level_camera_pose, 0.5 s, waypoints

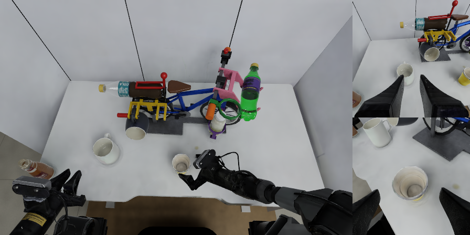R 44 739 208, -68 60 43, 64 20 74, 97. L -296 558 134, 13 49 86, 99 -1 -14, 25. Camera 850, -1 87 49, 100 1 0
R511685302432560543564520574097 L426639283513549586599499486025

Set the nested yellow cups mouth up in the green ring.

R503692307432560543564519574084 L426640283513549586599499486026
